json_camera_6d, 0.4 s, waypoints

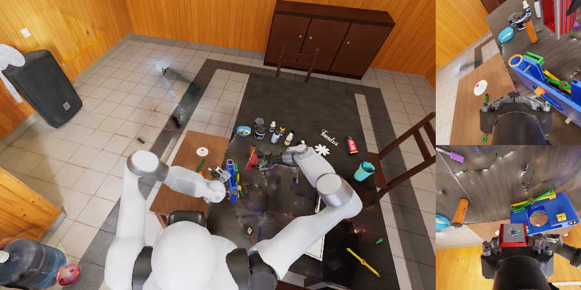R 201 96 1205, -74 16 66, -40 68 -61, 68. L 11 158 1259, 9 -18 98, 73 68 5, 0. Camera 1162, 2 -63 -77
{"right": {"position": [0.201, 0.096, 1.205], "rotation": [0.545, 0.713, 0.442, -0.398, 0.683, -0.613], "gripper": 0.068}, "left": {"position": [0.011, 0.158, 1.259], "rotation": [0.673, -0.715, -0.189, 0.734, 0.677, 0.054], "gripper": 0.000}}

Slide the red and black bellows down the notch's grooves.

{"right": {"position": [0.121, 0.141, 1.166], "rotation": [0.685, 0.403, 0.607, 0.100, 0.774, -0.626], "gripper": 0.026}, "left": {"position": [0.011, 0.158, 1.259], "rotation": [0.673, -0.715, -0.189, 0.734, 0.677, 0.054], "gripper": 0.000}}
